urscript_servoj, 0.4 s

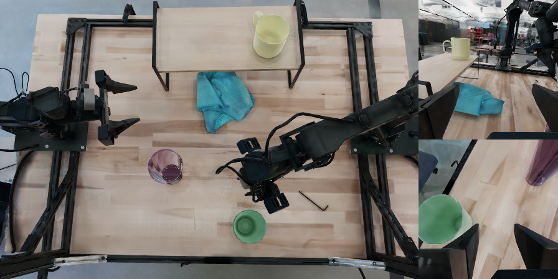R joints 22 97 75 -35 -4 1, -175 -62 171, -28 48 -83, 92 39 -8, 38. L joints -2 1 1 1 -11 -3, 23 217 204, 15 -99 0, -99 -15 6, 80. Camera -263 23 1019, 23 0 -97, 1 -100 0
servoj([0.3839, 1.6886, 1.3101, -0.6062, -0.0782, 0.0215]) # right
rq_move(134) # right
servoj([-0.0335, 0.0203, 0.0132, 0.0099, -0.1895, -0.0589]) # left
rq_move(0) # left

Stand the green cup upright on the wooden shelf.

servoj([0.4991, 1.7133, 1.2571, -0.5066, -0.0888, 0.0269]) # right
rq_move(129) # right
